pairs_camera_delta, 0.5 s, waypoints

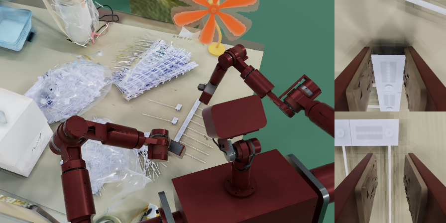R 175 -57 1379, -16 47 87, 47 -74 49, 18. L 12 164 1260, 13 32 94, -89 -38 26, 19. Camera 1161, 0 -55 -84

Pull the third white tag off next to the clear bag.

R: position x=-1 y=+11 z=+17 rotation rx=+0.1 ry=+0.1 rz=-0.1 grip=-2 | L: position x=+0 y=+0 z=+0 rotation rx=+0.0 ry=+0.0 rz=+0.1 grip=-8
